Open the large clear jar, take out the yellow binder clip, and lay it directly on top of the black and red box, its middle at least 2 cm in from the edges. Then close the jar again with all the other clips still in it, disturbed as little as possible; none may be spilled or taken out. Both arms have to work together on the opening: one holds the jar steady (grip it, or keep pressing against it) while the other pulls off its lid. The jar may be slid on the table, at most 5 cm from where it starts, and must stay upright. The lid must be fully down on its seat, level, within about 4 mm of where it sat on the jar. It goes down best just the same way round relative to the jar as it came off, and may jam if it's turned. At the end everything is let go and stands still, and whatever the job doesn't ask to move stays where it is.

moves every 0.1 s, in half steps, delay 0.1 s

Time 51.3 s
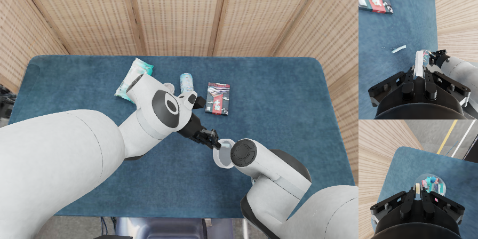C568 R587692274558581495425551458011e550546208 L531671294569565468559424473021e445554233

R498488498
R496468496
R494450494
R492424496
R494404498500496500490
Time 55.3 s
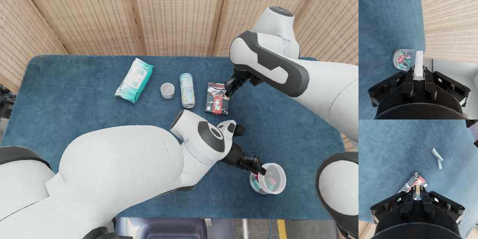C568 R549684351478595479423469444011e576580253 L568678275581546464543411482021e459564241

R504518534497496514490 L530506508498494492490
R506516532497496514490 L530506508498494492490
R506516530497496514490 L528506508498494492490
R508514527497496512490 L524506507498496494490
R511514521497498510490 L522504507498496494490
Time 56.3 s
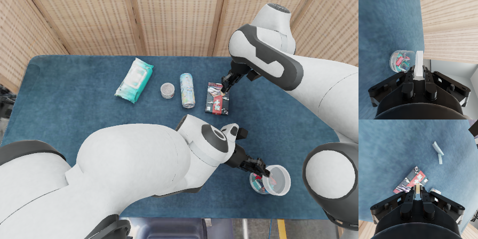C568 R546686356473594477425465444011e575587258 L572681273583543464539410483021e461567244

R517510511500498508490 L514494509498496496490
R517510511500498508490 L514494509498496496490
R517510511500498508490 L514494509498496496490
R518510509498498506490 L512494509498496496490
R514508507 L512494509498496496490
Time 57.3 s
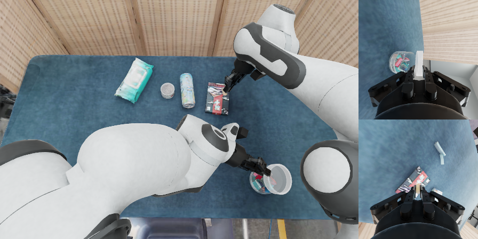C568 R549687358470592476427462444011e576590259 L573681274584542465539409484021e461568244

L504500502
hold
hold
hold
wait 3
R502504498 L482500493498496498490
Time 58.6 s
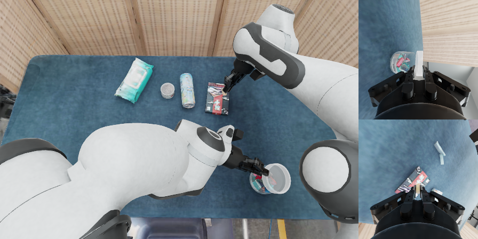C568 R548688357470592476427462444011e576591259 L571682274587539468536408487021e461568245

R500528500 L480512495498500496490
R500526502 L484516497
R500526506 L486518499498500494490
R500524508 L488516501498500494490
R500522508506500498490 L492510504
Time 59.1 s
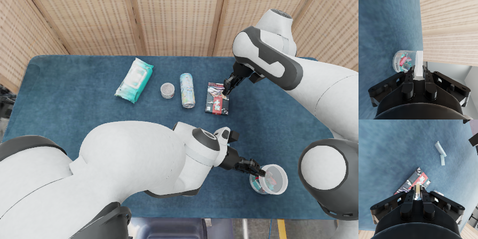C568 R548692356470592474427460444011e577592260 L570685274588536468534407487021e460569247

R502522508506500498490 L496506504
R502518508506500496490 L498502506
R502514506506500496490 L498502506
R502510506506500496519 L498500506
R502510506506500496519 L498500504
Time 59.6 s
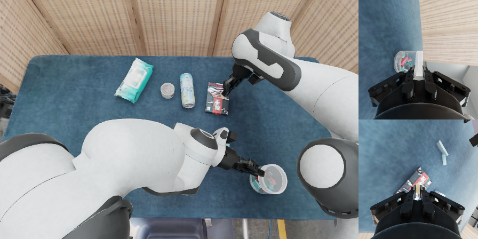C568 R548693356469592474427460444011e577593260 L570686274588534468532406488021e460570248

R502510506504500496519 L496502504
R502510504504500496510 L496502502
R502510504 L496502502
R502508504 L496502502
R502508504 L496502502
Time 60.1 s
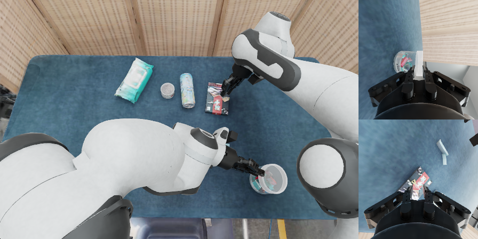C568 R548694357469592475427460444030e577593260 L570686274588534468532406488021e460571248

R502508504 L496502502
R502508504 L496502502
R502508504 L496500502
R502508504
R502508500
R504506498
R504504498
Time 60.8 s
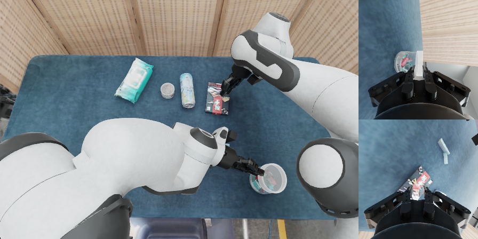C568 R548694357469592476427461444030e577593260 L569686275588534468532406488021e460571248

R504502498
R504502498
R504502498
hold
hold
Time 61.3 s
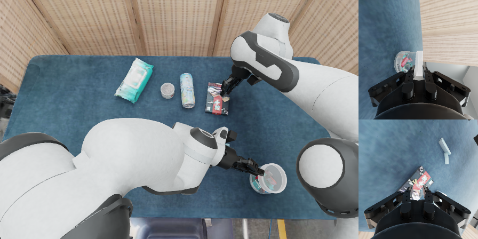C568 R548695357470592476427462443030e577593260 L569686275588534468532406488021e460571248

hold
R502496498
R502496498
R502496498
R502496498
R502496498
R500496498
R500496498
R500496498
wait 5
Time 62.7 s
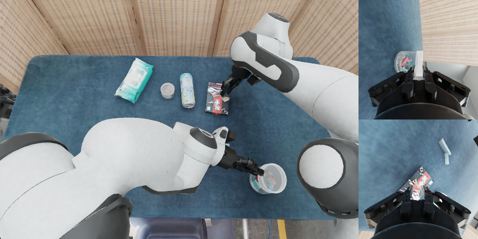C568 R548695357471593476427462443030e577593260 L569686275588534468532406488021e460571248

hold
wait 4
R500500500504496500508 L492502498498498500490
R502502498506492500508 L484504495498496498490
R504504494512480499506 L478506497496496494490
R509506490516468499500 L476508501497496490490
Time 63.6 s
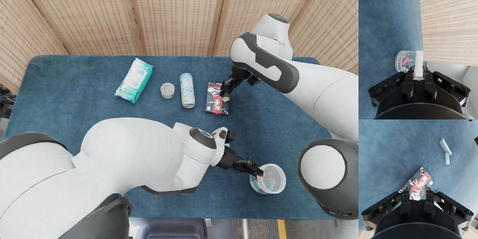C568 R549695357472593477427464442038e577592260 L568686274588534468532406489021e460571249

R511508489522460499500 L478510505497496486490
R513508485524454499500 L481514509497496482490
R513508483524452499500 L487520511497496480490
R513506479524452499500 L491524516497496480490
R513506481524452499500 L495530516497494480490
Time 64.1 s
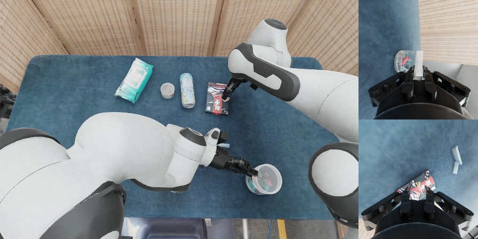C568 R550697356478596484442474423038e579588257 L564687274590526466525404492021e457572252

R513508481526452497500 L499532518497494480490
R511510483522458499500 L503534520497494480490
R509512482518464499500 L505538522497494478490
R507510486510476499500 L507544522501494486490
R504508492506484500500 L509548523502494494490
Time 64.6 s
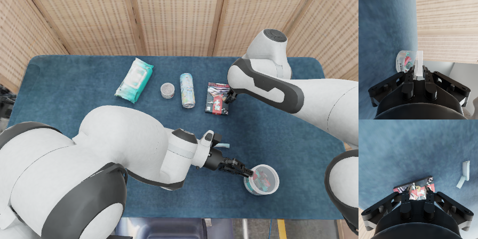C568 R552699354482598493461486409038e581584253 L562690274592516465516401496021e456577257

R502504496504490500500 L509540523504494498490
R502500500502492500500 L511534521506496500490
R504500502502492500500 L511534519508496502490
R504498502502494500500 L511538519508496504490
R504500502502494502500 L509544517508496504490
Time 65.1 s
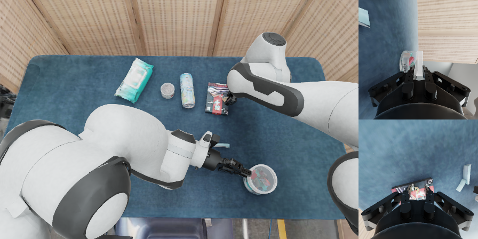C568 R552700353482598494465488407038e582583252 L562693275593515466515401497021e457580259

L509550517508496504490
L509552517508496502490
L509548517508496504490
L509548517506496504490
L507546514506496504490
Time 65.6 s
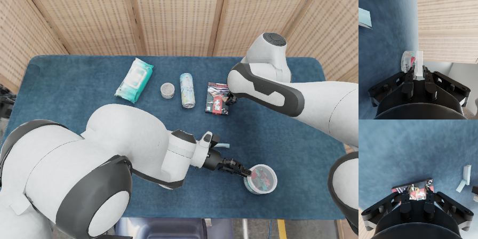C568 R553700353482598494466488407038e582583252 L562694275593515466514401497021e457581260

L507546514506496504490
L507546514506496504490
L505546514506496504490
L505546514506496504490
L505546514506496504490
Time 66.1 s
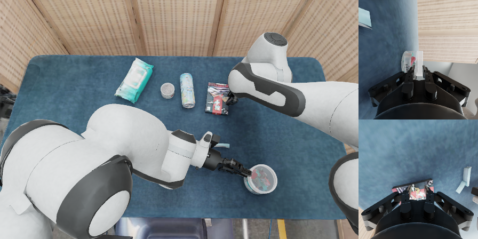C568 R553700353482598494467489406038e582583252 L562694275593514466514401497021e457582260

L505546514506496504490
L505546514506496504490
L505546514506496504490
L505546514506496506490
L505546514506496506490
L505546514506496506490
L505546514506496506490
L505546514506496506490
L505544514506496506490
L505544512506496506490
L505542512506496504490
L505542510506496504490
L505542510506496506490
L507540510504496506490
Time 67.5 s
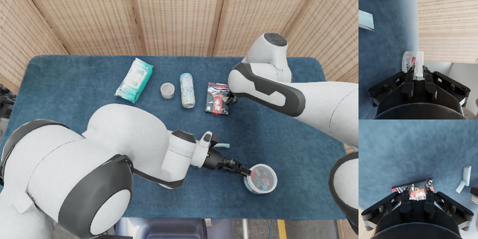C568 R553700353482598494467488406038e582583252 L562695276593515466514401496021e457582260

L507540510504496506490
R500498502500500500461 L504520504502498504490
R500498502500500500461 L500498498498500500490
R500498502500500500465 L500498498498500500517
R500500502500500500475 L500498498498500500517
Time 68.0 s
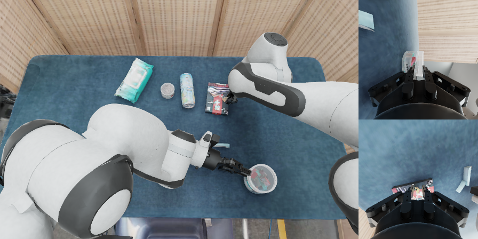C568 R553700353482598494467488406021e582583252 L562695276593515466514401496021e457582260

R500500500500500500484 L500498498498500500517
R500500500500500500489 L500498498498500500508
R500500500500500500489
R500500500500500500489
hold
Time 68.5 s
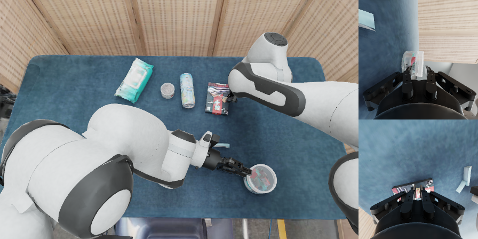C568 R553700353482598494467488406011e582583252 L562695276593515466514401497038e457582260

hold
hold
hold
hold
L500496502
L500494502
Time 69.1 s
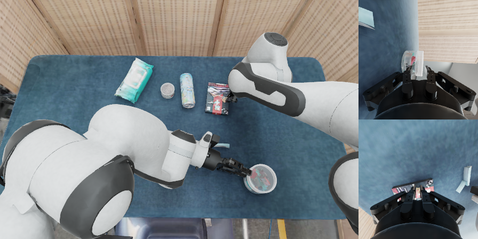C568 R553700353482598494467488406011e582583252 L562695275593514466514401497038e457582260

R498496500498500498490 L496494504502498502500
R498494502 L492494506504498504500
R492488506496500492490 L479490509506498508500
R486484507495500486490 L467488510507498514500
R475484511489500477490 L451476513511496523500
R475488513486502469490 L443470515514498529500
R483492513488502467490 L449468509512500529500
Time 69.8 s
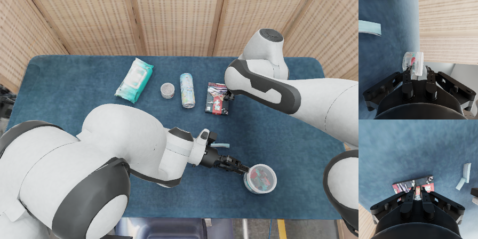C568 R549698355484598493467488406011e579583254 L559693278593519468518402495038e456578258

R491496514490502469490 L452466503512500527500
R499502514490502471490 L458470500511502525500
R507504512492504473490 L462476496509502525500
R511506513493504478490 L466482496509502523500
R511504511493504480490 L470488496507502518500
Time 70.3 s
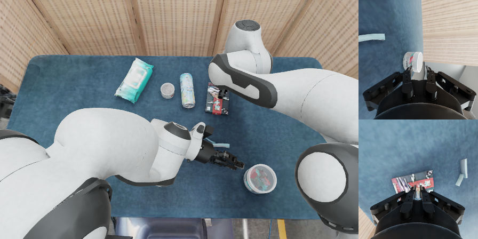C568 R544697357496599487467487407011e571585258 L552687281590532469530405490038e453568250

R512504509495504482490 L474490497507502516500
R514504507495504482490 L474494499507502516500
R512506507495504482490 L476494501507500516500
R514504505497504482490 L478496499505500514500
R514504505497504484490 L482498497505502510500
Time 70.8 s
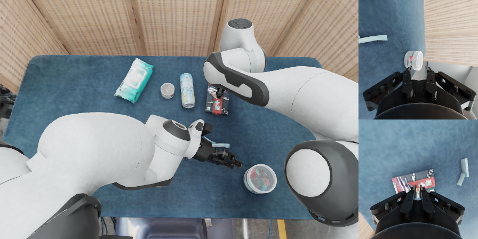C568 R543699358500599485466486407011e569587260 L549684281588538470536407488038e452564245

R516504503499504486490 L486502495504502508500
R518500503499504488490 L488506495504502508500
R518498503499502488490 L490508497504502508500
R518498501499502488490 L490508497504502508500
R518498501499502488490 L490508497504502508500
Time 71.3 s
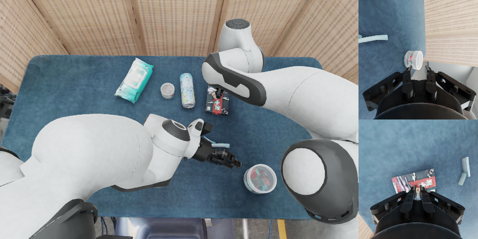C568 R543699358501599485466486407011e568588261 L549683281587539470537408488038e451563244

R518498501499502488490 L490506497504502508500
R518498501499502488490 L490506499504502506500
R518498501499502488490 L492506500506500506500
R518498501499502488490 L492506500506500506500
R514498501499502490490 L492506500506500506500
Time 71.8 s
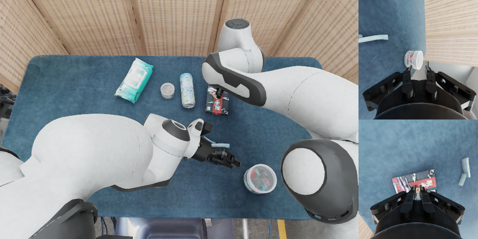C568 R544699358502599485466486407011e568588261 L548683281587539470537408488038e451563244

R508498500498502492490 L492506498504500506500
L492506498504500506500
L494504498504502506500
L494504498504502504500
L494502498
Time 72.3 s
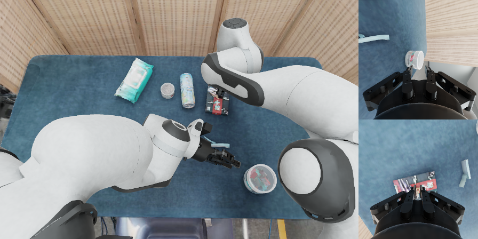C568 R545699358506599484465487407011e567589261 L548683281587540470538408488038e451563244

L494504498
L494504498
L494504498
L494504498
L494504498
L496502498
hold
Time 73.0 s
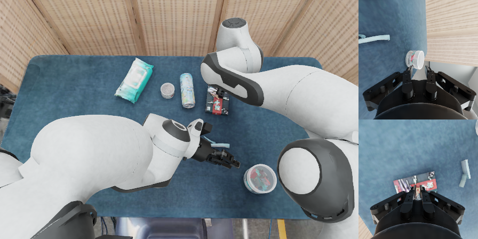C568 R545699358506599484464487408011e567589261 L548684281586541470539409487038e451563244

hold
hold
hold
hold
R498500500500500500525
R498500500500500500525
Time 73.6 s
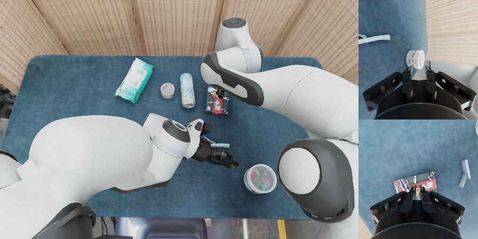C568 R545699358506599484464487408011e567589261 L547684281586542470540409486038e451562243

R500500500500500500525
R500500500500500500515
R500500500500500500506
hold
hold
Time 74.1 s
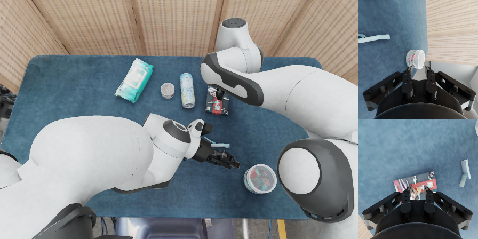C568 R545699358506599484464487408036e567589261 L548684281586542470540409486038e451562243

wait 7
R500496500
R500492502
R500482502
R498472504
R496454500
R494436498
R495416490
R495402484
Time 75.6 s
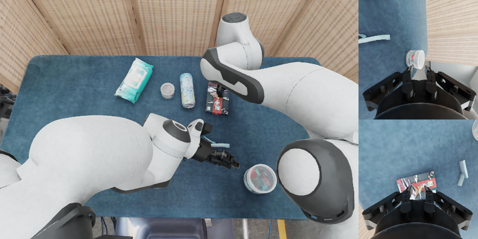C568 R545694360507598484464488408036e566587260 L548684281586542470540409486038e451562243

R495400476
R494404472
R494424470498500506500
R496444470498500508500
R496468470498498508500
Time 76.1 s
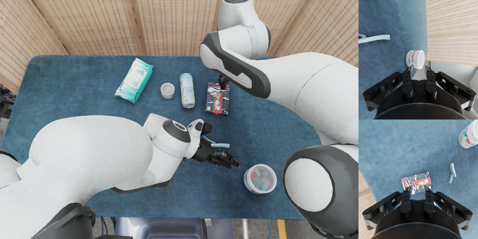C568 R545678360509598485463490408036e565581257 L548684281586542470540409486038e451562243

R496484472498498508500
R494494472498498508500
R494496474498498508500
R491494475498498508500
R493492478498498508500
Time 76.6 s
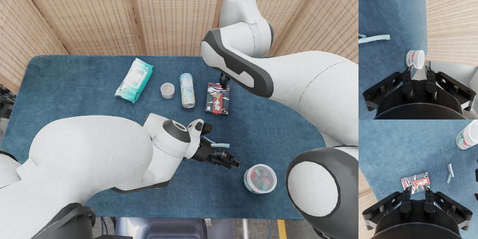C568 R545677359509598485463489408036e565579256 L548684281586542470540409486038e451562243

R493492478498498508500
R493492478498498508500
R493492478498498508500
R493492478498498508500
R495492482500496506500
R499492486
R498496494
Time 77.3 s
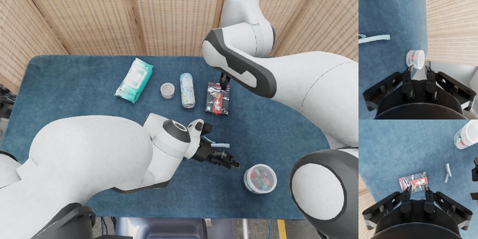C568 R545676356506598483463487408036e566578255 L548684281586542470540409486038e451562243

hold
R496502502
R496502504
R496502506
R496502506
R498502506
R498502506
R498502506
R498502506
R496502506
R498502506
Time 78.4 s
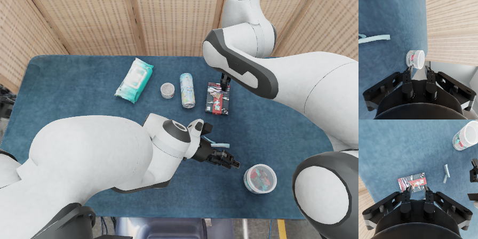C568 R545675355506598483464487408036e566577254 L548684281586542470540409486038e451562243

R498502504
hold
hold
hold
hold
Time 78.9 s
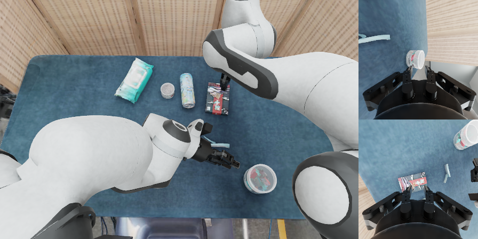C568 R544675356506599484464487408036e566577254 L548684281586542470540409486038e451562243

hold
hold
hold
hold
hold
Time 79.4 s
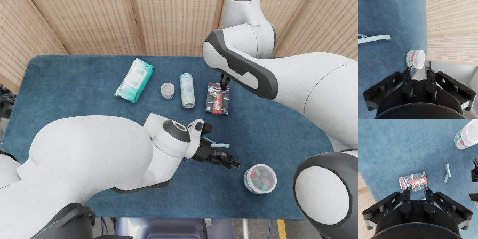C568 R544676356506599485464488407036e566577254 L548684281586542470540409486038e451562243

hold
hold
hold
hold
hold
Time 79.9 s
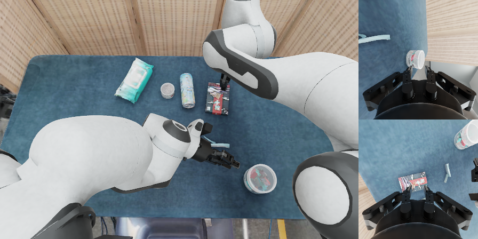C568 R544676356506599485464488407036e566577254 L548684281586542470540409486038e451562243

done
